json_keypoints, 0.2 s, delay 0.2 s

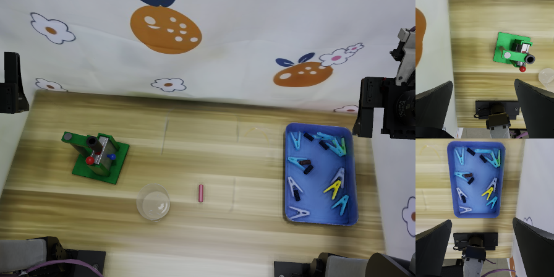R 272 -353 301, 42 1 -91, 1 -100 0, 87. L 277 361 316, 48 2 -88, 2 -100 -2, 87. Camera 8 -34 862, 37 1 -93, 5 -100 1
{"right": {"points": [221.6, -353.5, 410.0, 271.5, -299.3, 301.2, 272.8, -406.3, 301.1]}, "left": {"points": [218.7, 358.4, 421.5, 277.5, 307.8, 315.5, 275.8, 414.7, 317.4]}}

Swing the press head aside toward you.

{"left": {"points": [235.2, 335.5, 397.6, 286.2, 313.0, 288.8, 287.4, 360.0, 289.8]}}
